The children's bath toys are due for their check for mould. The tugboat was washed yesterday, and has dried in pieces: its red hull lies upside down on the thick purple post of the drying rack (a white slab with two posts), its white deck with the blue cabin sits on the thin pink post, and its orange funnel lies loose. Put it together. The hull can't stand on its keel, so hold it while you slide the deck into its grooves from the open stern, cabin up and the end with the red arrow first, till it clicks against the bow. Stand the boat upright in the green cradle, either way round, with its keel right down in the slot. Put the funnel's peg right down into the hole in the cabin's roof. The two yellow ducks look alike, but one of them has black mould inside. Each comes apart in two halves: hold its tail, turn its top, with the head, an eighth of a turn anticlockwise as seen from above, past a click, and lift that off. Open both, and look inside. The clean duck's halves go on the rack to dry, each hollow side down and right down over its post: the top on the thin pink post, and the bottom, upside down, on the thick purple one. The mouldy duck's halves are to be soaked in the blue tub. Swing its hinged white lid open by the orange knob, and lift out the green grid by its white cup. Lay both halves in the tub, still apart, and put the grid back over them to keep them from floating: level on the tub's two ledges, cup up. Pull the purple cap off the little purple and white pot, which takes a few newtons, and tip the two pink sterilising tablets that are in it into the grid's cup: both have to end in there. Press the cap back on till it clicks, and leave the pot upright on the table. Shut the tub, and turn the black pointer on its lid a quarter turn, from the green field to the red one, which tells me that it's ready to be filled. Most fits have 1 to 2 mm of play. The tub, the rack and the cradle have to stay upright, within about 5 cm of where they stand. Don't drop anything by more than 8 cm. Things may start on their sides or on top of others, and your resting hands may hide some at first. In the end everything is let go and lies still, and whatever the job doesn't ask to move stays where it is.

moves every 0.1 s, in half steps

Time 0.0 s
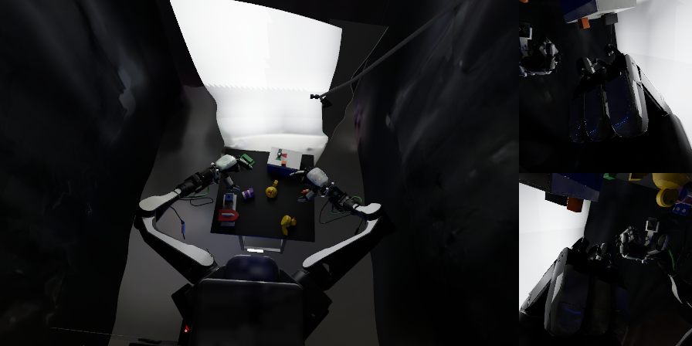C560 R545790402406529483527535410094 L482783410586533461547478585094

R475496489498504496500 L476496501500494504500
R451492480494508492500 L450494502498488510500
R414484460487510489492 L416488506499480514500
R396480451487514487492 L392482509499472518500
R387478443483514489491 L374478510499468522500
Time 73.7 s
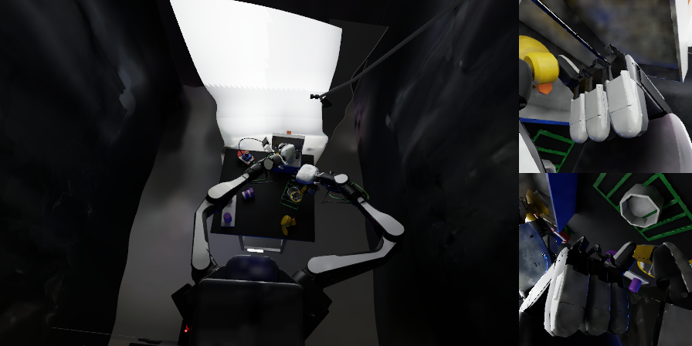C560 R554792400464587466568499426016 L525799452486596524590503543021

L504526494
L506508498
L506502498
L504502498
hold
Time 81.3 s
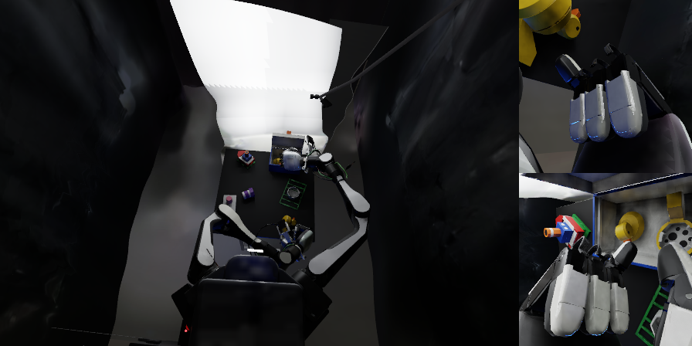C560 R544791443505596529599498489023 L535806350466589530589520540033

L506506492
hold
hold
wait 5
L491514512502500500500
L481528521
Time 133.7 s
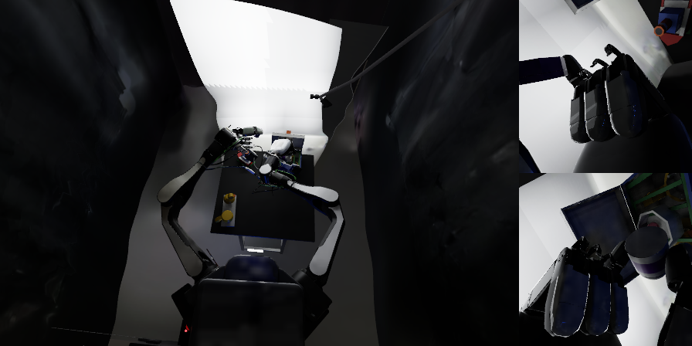C560 R531785439491591541463535414036 L499743441575497566465583544043

R470516415507494568490 L488606414499516522490
R468516415507494568490 L490608410499518522490
R470518415507494568490 L490608410499518522490
R470520413507492566490 L490606410499518522490
R470522413507492564490 L492604410499518524490
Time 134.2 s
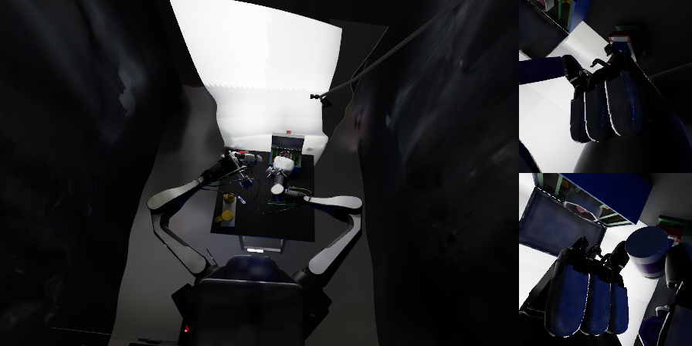C560 R516789419435561545452513413036 L498768421583512554457575550043

R472522423505492558490 L498594420499516520490
R475524431504492550490 L505584430499514516490
R484518449504494536490 L516560451498508508490
R488518461501496522490 L526542467498506504490
R495510480500498510490 L519520483
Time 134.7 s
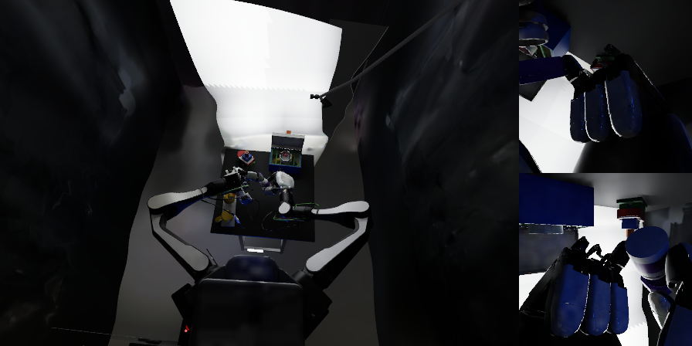C560 R509793406415532542455498411036 L500784410585520549453571552043

R502504492 L514508489
L504502496
hold
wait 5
L502504498500498500490
L502506498498496500490
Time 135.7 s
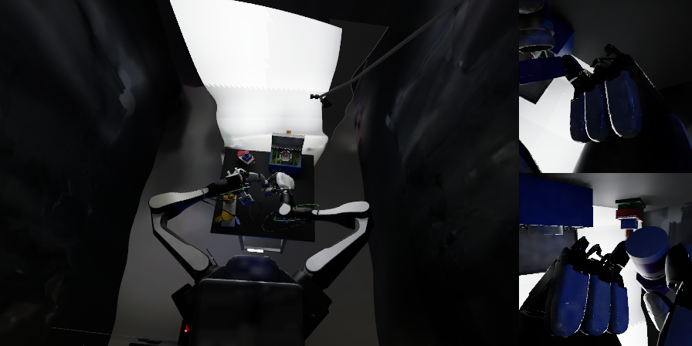C560 R509793406415531542455498411036 L501784409585519549454571553043

L506510494
L512512493
L516514491
L516514491
L510510494
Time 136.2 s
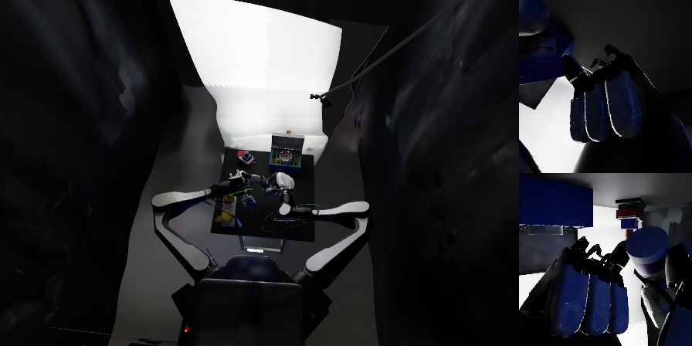C560 R509793406415531542455498411036 L503787408585520549453572552043

L510510494
L512510491
L514512489
R496498500 L512512489
R496496502 L510510490
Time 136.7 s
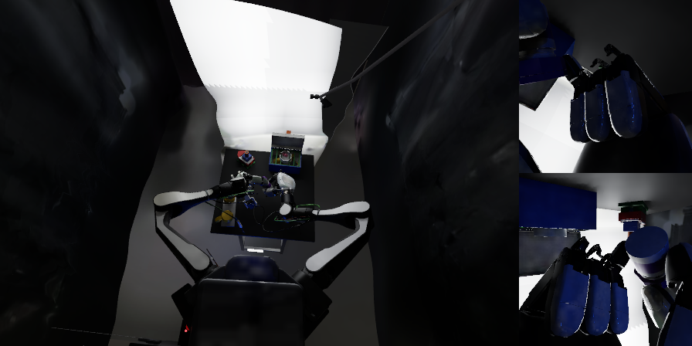C560 R511794406416532543454498411036 L504788408584519551453571552043

R496494502 L508508492
R496494502 L508508492
R496494502 L506508492
R496496502 L506508492
R496496502 L506508492
R496496502 L504506492
L502504494
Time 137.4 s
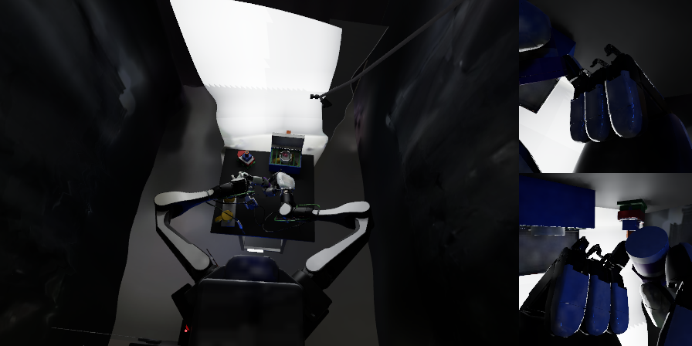C560 R510793406415532542455498411036 L505789407585519550453571552043

hold
hold
R502500500500500500528
R502500500500500500528
R500500500500500500521
R506510496498502498513 L500494506
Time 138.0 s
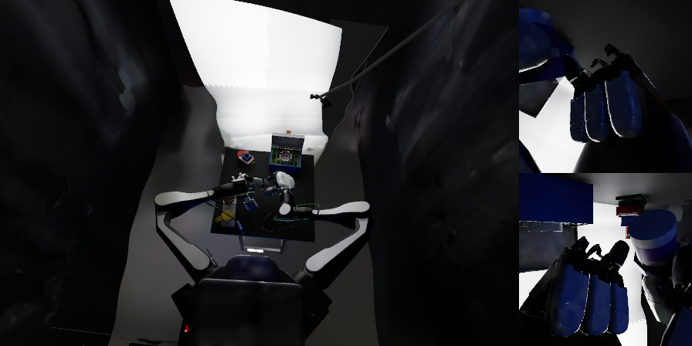C560 R509792406415530543455499411049 L505790406585521549453572551043

R506510496498502498509 L500492506
R504508496498500498507 L498494506
R504506498498500498506 L498496506
R504504498498500498505 L498496506
L498498504
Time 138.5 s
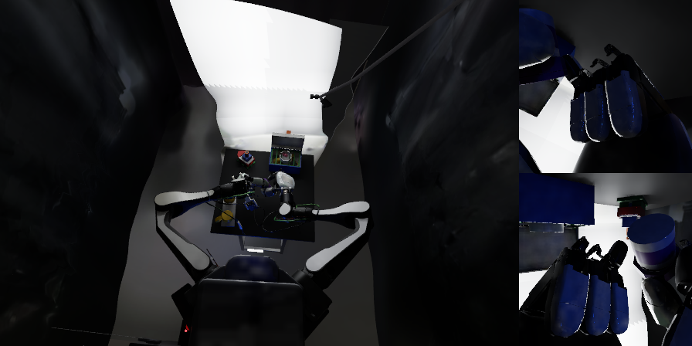C560 R510792406415531543455499411052 L506790406585521549453572552043

R520486489
R539470480
R554444491506504504500
R561422511512508505500
R558394533519512511500 L498506498511506512490
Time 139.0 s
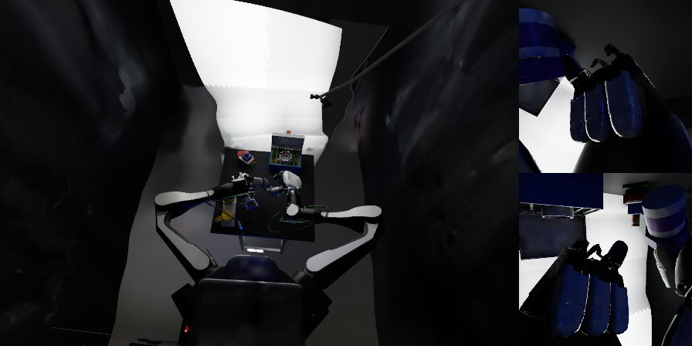C560 R517782404414527544454500411052 L505789406585521549453570553043

R554374549523514515500 L496512496521514523490
R553374552525514515500 L496520490532522537490
R548382548523514513500 L497526484538528544490
R538414534516510509500 L499528480540530550490
R527438525512508509500 L499530478543532552490
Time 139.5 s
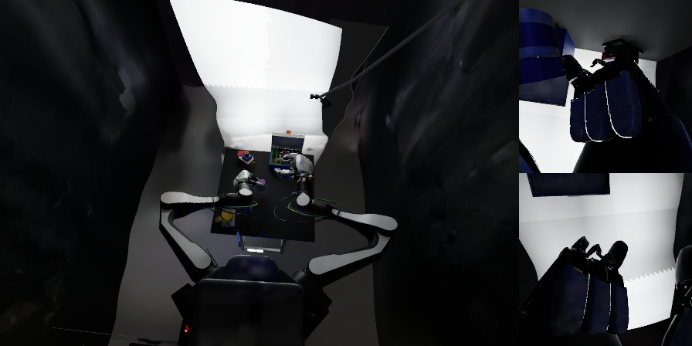C560 R525757414417509555446509416052 L502793406584536541448530580043

R517470513506504504500 L501534480540528546490
R508486508 L501538482534524540490
R504494504 L499546486519516527490
R504496502 L500550492507506512490
R504498502 L498534498
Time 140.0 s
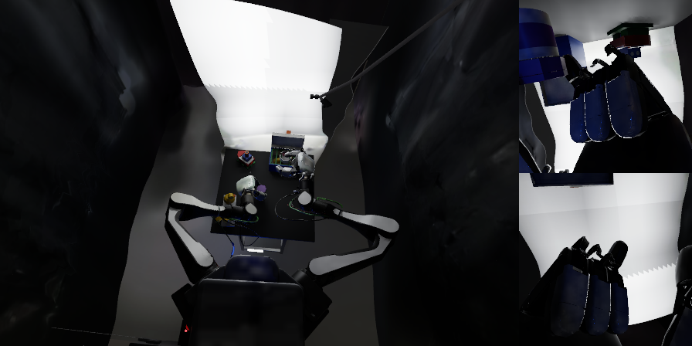C560 R526754415417507555445510417052 L502802403579548538457501590043

R504498502 L498516500
hold
hold
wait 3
L500502500
L500506502502500502490
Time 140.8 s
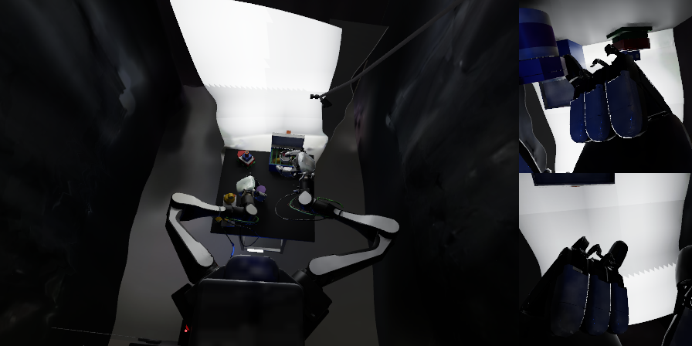C560 R527754415417507556445510417052 L502803404579548538457500590043

L500516502
L500528500
L500522498
L502510498
hold
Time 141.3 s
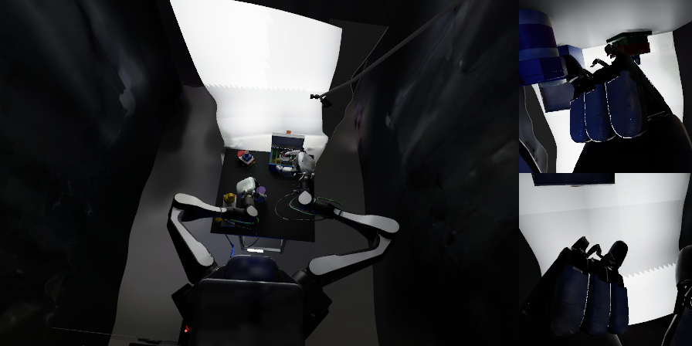C560 R527754415417507556445510417052 L502807404579548539456499590043

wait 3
L500502498500502500525
L500502498500502500525
L500502498500500500520
L498500500500500500512
L498498500500500500508
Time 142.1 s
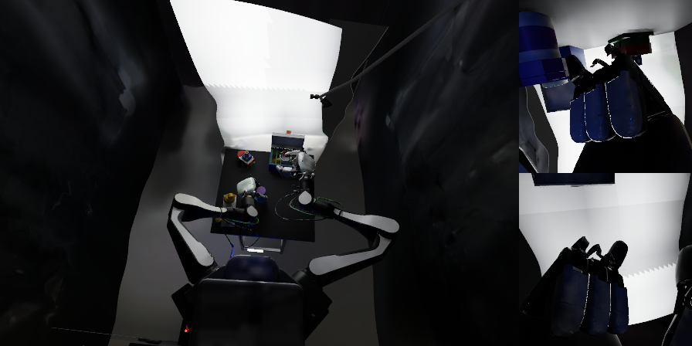C560 R527754415417507556445510417052 L503807404579548538457499590055

L498500500500500500506
L500500500500500500505
L500500500500500500505
L500500500500500500505
R503506528490504498507 L492470498
R509512558480508497507 L486442495
R515514595472512499511 L464428498
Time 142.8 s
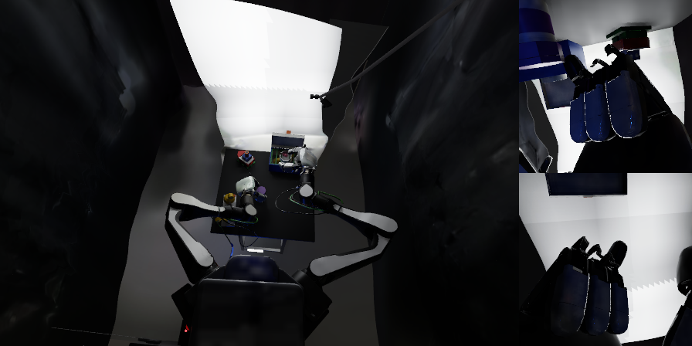C560 R531757422421516559441504419055 L501801403579549537458500591057

R514516617466514500510 L444434501
R514516633462518500513 L408446504
R509514640460518500511 L384450508
R501514638460516500514 L368448508
R496514634462516500511 L360446511502494500500
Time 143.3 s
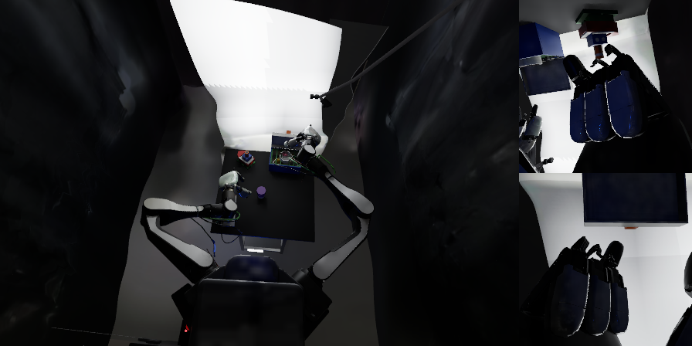C560 R541763452432542560429481432067 L481789403580548536459500591057

R487526601472512499510 L360446509504494500500
R479540573480508499508 L360448509504496502500
R471548527490502500507 L374454508502496504500
R472556493496498500505 L386460507500494504500
R478536457498498500505 L414468506
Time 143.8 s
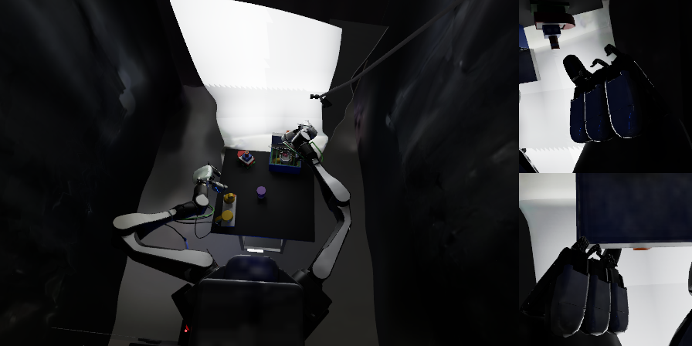C560 R539771463435548559425474439072 L457780404579548538457500591057

R487510431 L436476505
R496508416 L464486504
R500514414 L484492503
R502528416 L496496502
R504542418
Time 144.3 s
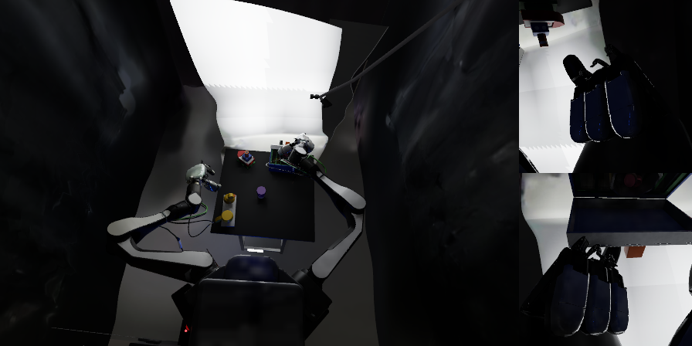C560 R535775444434547559426474438073 L450777404579548538457499590057

R505554428
R505560438
R504556456
R504550468
R503542478
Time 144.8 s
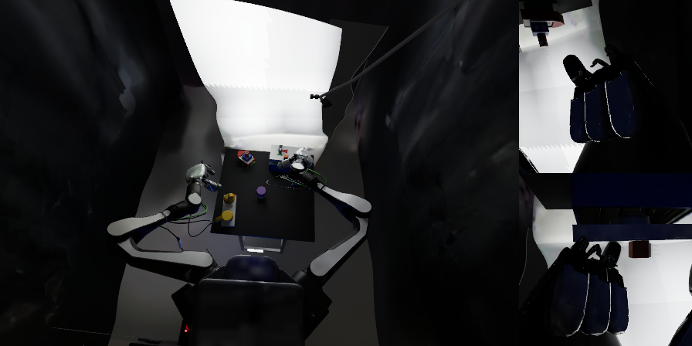C560 R534787433434548558426473439073 L450777404579548538457499590057

R501540480
R499526486
R500512492
R500504496
R500504498
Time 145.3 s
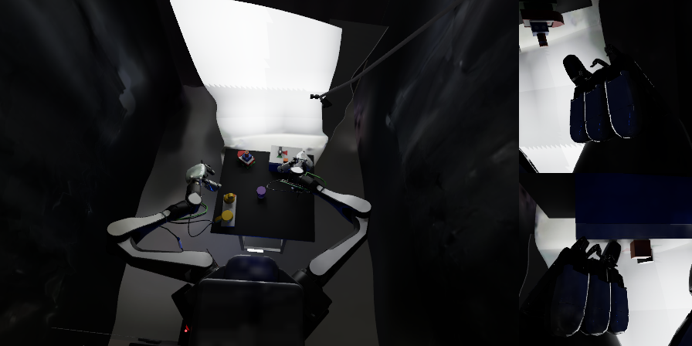C560 R535790432435548558426474438073 L450777404579548538457499590057

R500504498
R500504498
hold
R498478500
R498456500
R491450520502506496496
R486458541504510490500
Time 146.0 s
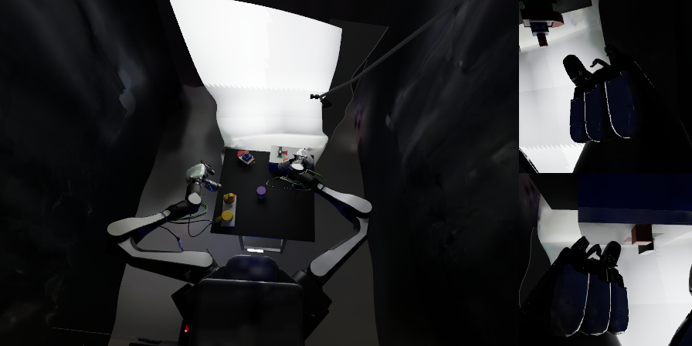C560 R536785433438551559423476440073 L450777404579548538457499590057

R473474571503520478484
R454482592501526470486
R440486591501522470481
R430488577501518476487
R437490555501512482488
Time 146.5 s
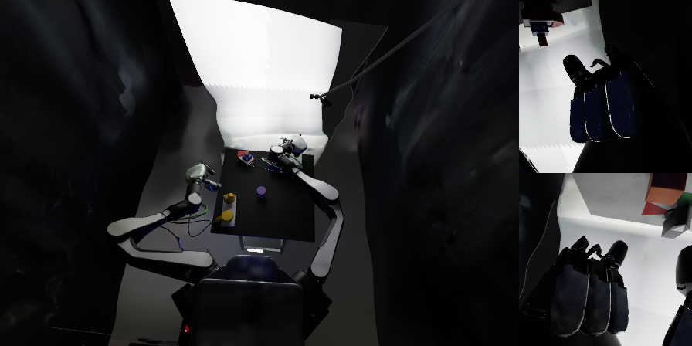C560 R533782452465563569410496458051 L450777404579548538457499590057

R450492536501508488493
R461494518
R474494507
R488496501
R496496500
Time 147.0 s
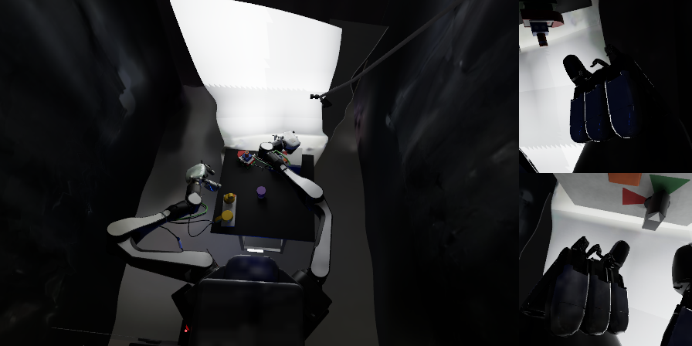C560 R527782455468564570409499459047 L450777404579548538457499590057

R500494502
R500494502
R500496502
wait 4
R500520500498502500500
R502540500
R500548500
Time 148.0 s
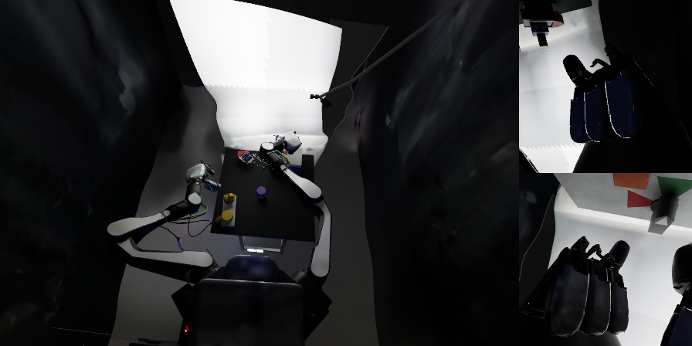C560 R529784456470564571408500461047 L450777404579548538457499590057

R496546498
R494538500
R494534500
R494524498498500498460
R494512498498500498460
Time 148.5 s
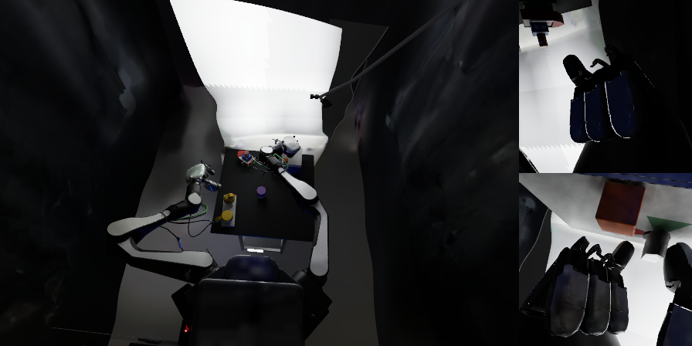C560 R528791456470565570408500461024 L450777404579548538457499590057

R494504498500500500471
R498502498500500500489
R498502498500498500489
R498504498500498500489
hold
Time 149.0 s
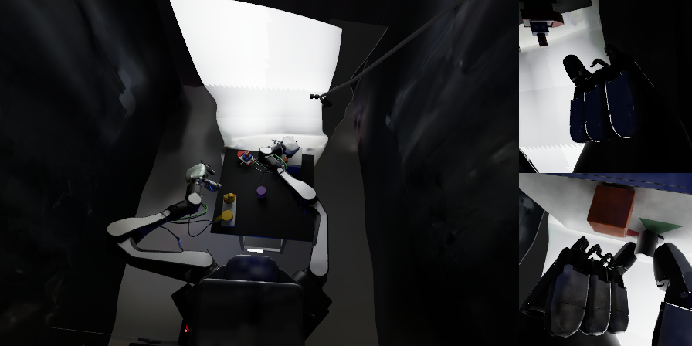C560 R527792456470565570408500461016 L450777404579548538457499590057

hold
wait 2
R502502500500484500490
R504502500500468500490
R506500502500454500490
R512500501500446500490
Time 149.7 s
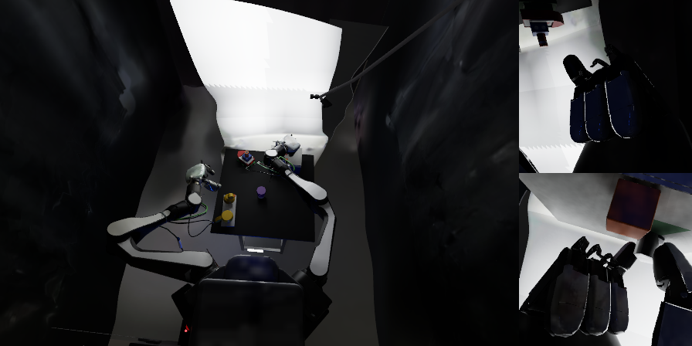C560 R527792456456566561419501441016 L450777404579548538457499590057

R512500501500442502490
R512500501500440504490
R514500503500440504490
R514500503500442504490
R514502503498446502490
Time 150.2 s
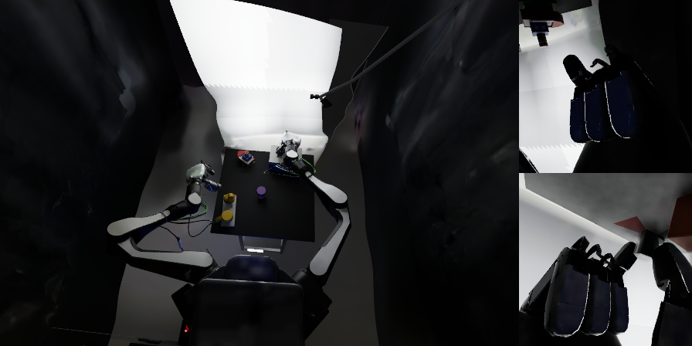C560 R527792456431566530460501408015 L450777404579548538457499590057

R514502503498448502490
R510502504500462504490
R508502502500474506490
R504504500498480504490
R500504502498482504490
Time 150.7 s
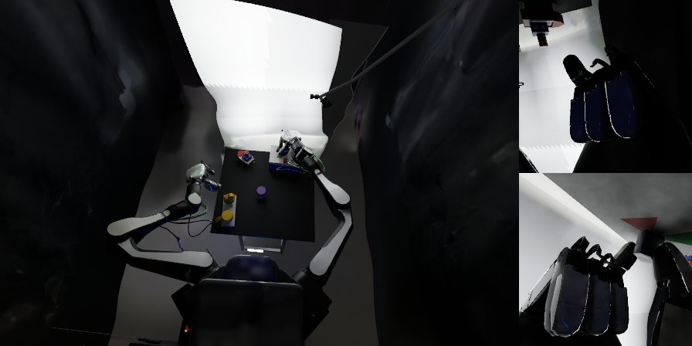C560 R527792456425566507492501400015 L450777404579548538457499590057

R498502502498488504490
R500502502496490506490
R502504502496490506490
R502502502496490506490
R502504502496490506490
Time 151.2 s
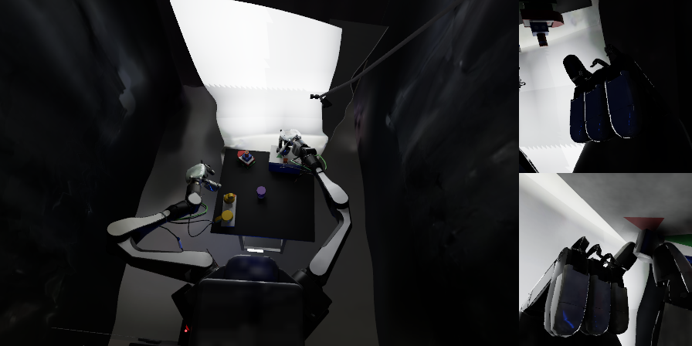C560 R527792456425566499502501400015 L450777404579548538457499590057

R502504502496490506490
R502502502496494506490
R502504502496498504490
R504506502
R504506500
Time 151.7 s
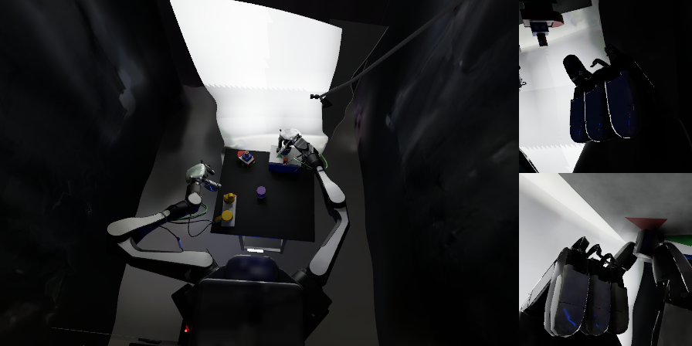C560 R527791456423564494507499400015 L450777404579548538457499590057

R504506500
R504506500
R504504500
R504504500
R504504500
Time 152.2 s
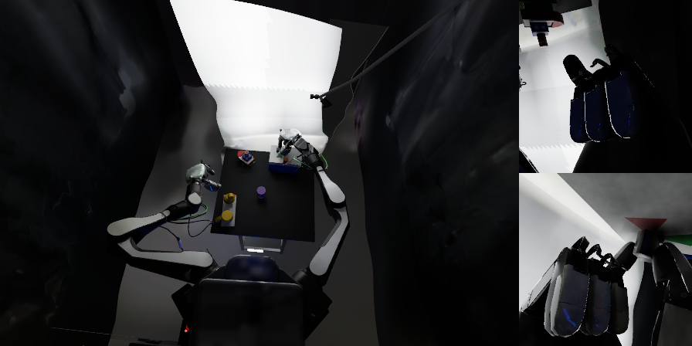C560 R527791456423564494507499400015 L450777404579548538457499590057

R502504500
R502504500
R504504500
R502504500
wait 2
R502504500
R502504500
hold
R502502500500500500524
R502504500500500500524
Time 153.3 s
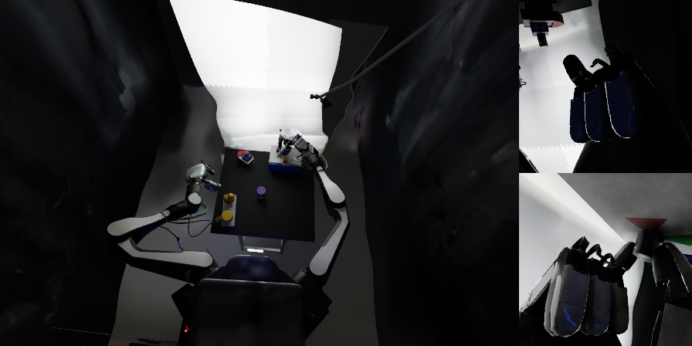C560 R528792456424565495507500400018 L450777404579548538457499590057

R502504500500500498517
R496492500500500504511
R494492498500498502508
R494492498498500504506
R496494498500500502505
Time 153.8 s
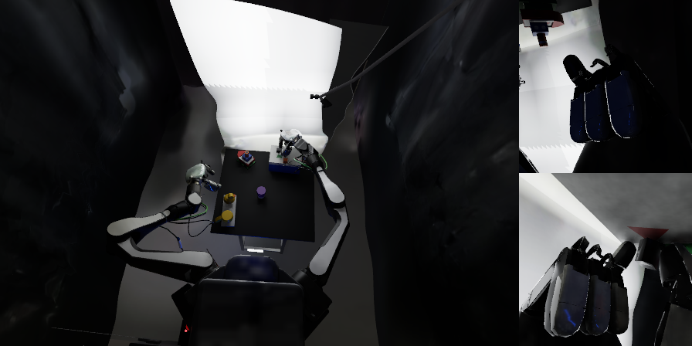C560 R528793457425566495506500400027 L450777404579548538457499590057

R496494500500500502505
R496494500500500502505
R498468502500500502505
R500442504502500502505
R516434499504500500512
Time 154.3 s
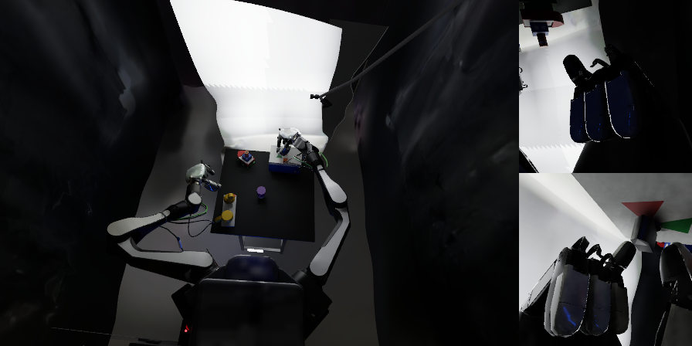C560 R526787455423564493508498400028 L450777404579548538457499590057

R534440490504502498512
R557454479504502496523
R571464471504500496520
R563470475504502500521
R553476483502504500515
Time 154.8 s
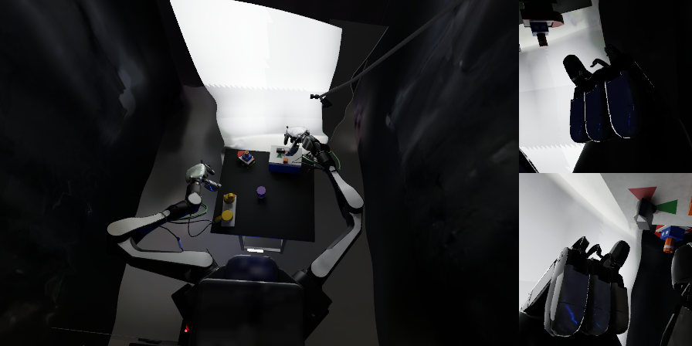C560 R534779450424565493509499400046 L450777404579548538457499590057

R532486492502504500511
R514492499502502500508
R504496502502502500506
R498496502502500502505
R500496504502500500505
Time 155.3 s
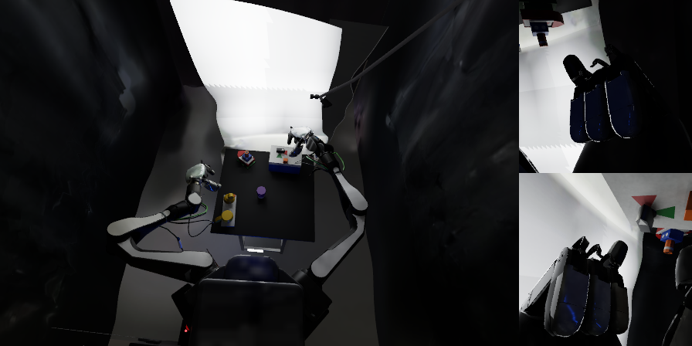C560 R539777449425566494508500400053 L450777404579548538457499590057

R498496504500502502505
R502498502502500500505
R500498502
hold
hold
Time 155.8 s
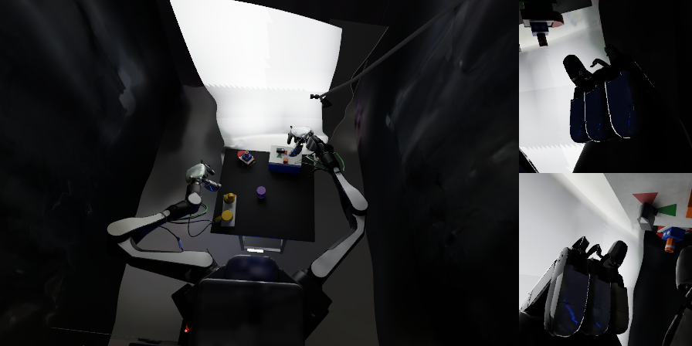C560 R539777449424565495507500400054 L450777404579548538457499590057

hold
hold
hold
hold
hold
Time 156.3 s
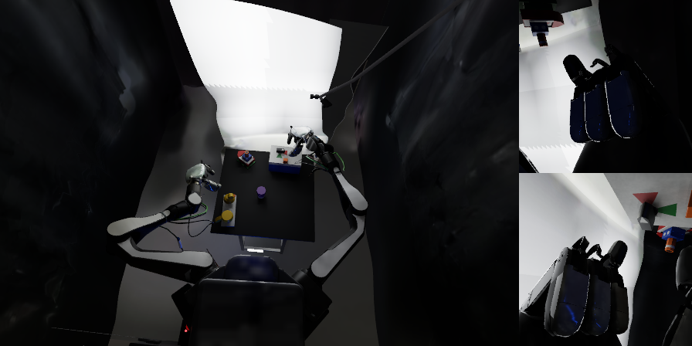C560 R539777449424565495507500400054 L450777404579548538457499590057

hold
hold
hold
hold
hold
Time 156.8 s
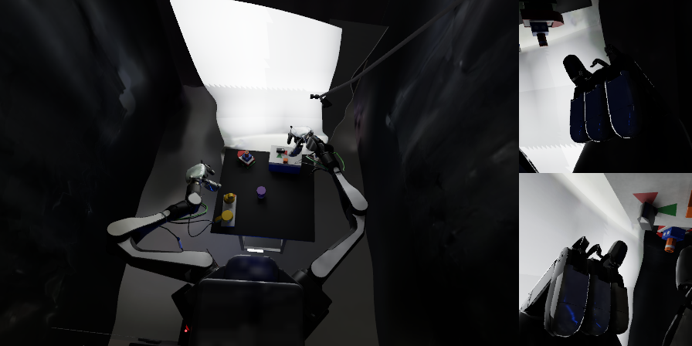C560 R539777449424565495507500400054 L450777404579548538457499590057

done
